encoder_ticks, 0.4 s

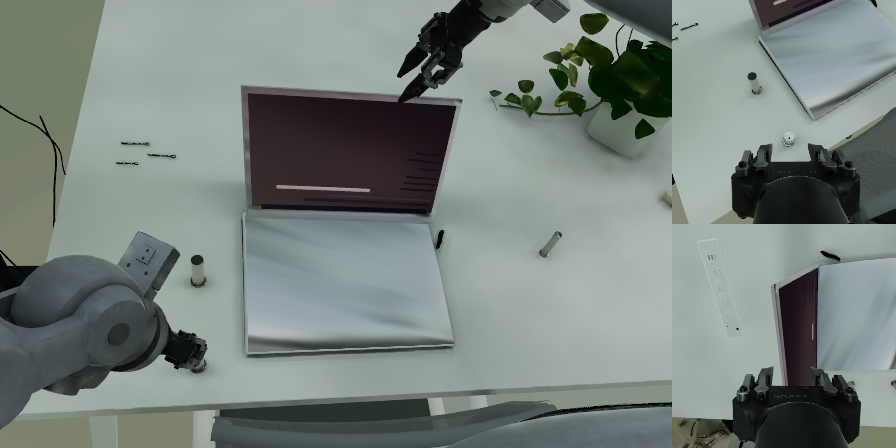R joints 35 69 -80 56 -133 29 61, 670 -65 290, 15 36 -92, -99 12 -11, 50. L joints -27 0 95 -132 -92 41 -23, 335 252 133, 35 -21 -91, -50 -87 0, 51. Camera -3 197 847, 58 -18 -79, -10 -98 15
2443,2837,1139,2691,534,2375,2741,50,1742,2049,3133,545,1003,2519,1782,51

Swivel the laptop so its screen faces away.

2457,2921,1097,2626,494,2381,2775,50,1742,2049,3133,545,1003,2519,1782,51
